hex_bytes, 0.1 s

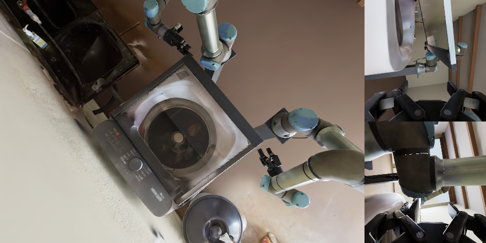R 46 1019 569, 74 -6 -67, -14 -99 -6, 88. L 453 1140 57, -43 -5 90, 13 -99 1, 88. Camera 1806, 0 98 18, 100 0 0

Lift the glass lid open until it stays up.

80182080380B7FD80D000800800800800800800000
